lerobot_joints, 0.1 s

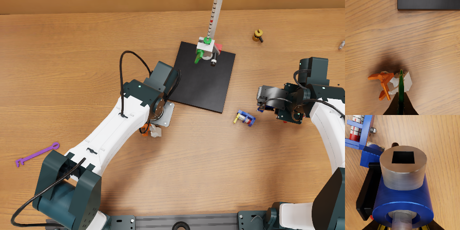R joints -8 90 61 -44 -3 -84, 331 -292 112, 29 0 -96, 92 -26 28, 28. L joints -30 99 73 -53 -3 -12, 310 79 115, 18 -6 -98, -30 -95 0, 4. Camera 34 43 928, 32 -1 -95, -3 -100 0
{"right_j1.pos": -7.8, "right_j2.pos": 90.2, "right_j3.pos": 61.0, "right_j4.pos": -44.3, "right_j5.pos": -2.8, "right_j6.pos": -83.5, "right_grip.pos": 30, "left_j1.pos": -30.3, "left_j2.pos": 99.1, "left_j3.pos": 73.2, "left_j4.pos": -53.4, "left_j5.pos": -2.8, "left_j6.pos": -11.8, "left_grip.pos": 4}

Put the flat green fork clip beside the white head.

{"right_j1.pos": -7.8, "right_j2.pos": 90.2, "right_j3.pos": 61.0, "right_j4.pos": -44.3, "right_j5.pos": -2.8, "right_j6.pos": -83.5, "right_grip.pos": 0, "left_j1.pos": -37.2, "left_j2.pos": 96.5, "left_j3.pos": 71.7, "left_j4.pos": -53.2, "left_j5.pos": -4.8, "left_j6.pos": -16.8, "left_grip.pos": 0}
